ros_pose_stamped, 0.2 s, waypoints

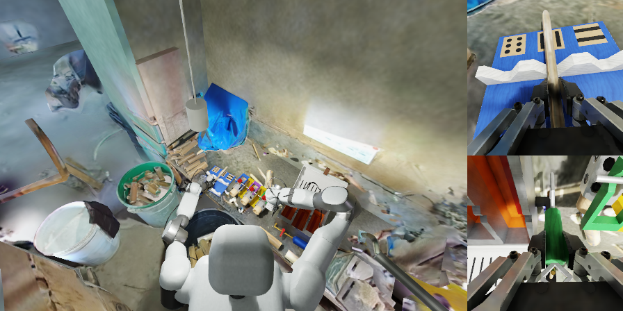R 564 -280 169, 47 -29 -83, 54 84 1, 22. L 787 185 24, 68 -36 -64, -52 -85 -7, 15. Camera -110 18 1335, 67 2 -74, 4 -100 1
right_pose: {position: {x: 0.5635, y: -0.2798, z: 0.1693}, orientation: {x: 0.269, y: 0.918, z: -0.078, w: 0.281}}
right_gripper: {position: 0.0219}
left_pose: {position: {x: 0.7870, y: 0.1847, z: 0.0240}, orientation: {x: 0.867, y: -0.260, z: 0.416, w: 0.086}}
left_gripper: {position: 0.0149}

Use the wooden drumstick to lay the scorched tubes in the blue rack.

right_pose: {position: {x: 0.5775, y: -0.2914, z: 0.1612}, orientation: {x: 0.270, y: 0.917, z: -0.080, w: 0.281}}
right_gripper: {position: 0.0000}
left_pose: {position: {x: 0.7863, y: 0.1842, z: 0.0231}, orientation: {x: 0.870, y: -0.257, z: 0.413, w: 0.082}}
left_gripper: {position: 0.0000}
